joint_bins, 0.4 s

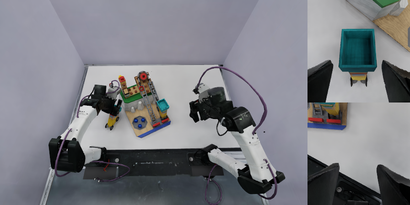R joints 26 53 76 -70 -3 -2, 175 -210 278, 61 34 -72, 49 -87 0, 56. L joints -6 71 52 -38 10 16, 280 252 116, 50 -24 -83, -44 -90 -1, 77. Camera -173 14 950, 51 -2 -86, -1 -100 1

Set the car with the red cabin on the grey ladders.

128 128 128 128 128 128 158 128 131 121 138 128 128 214
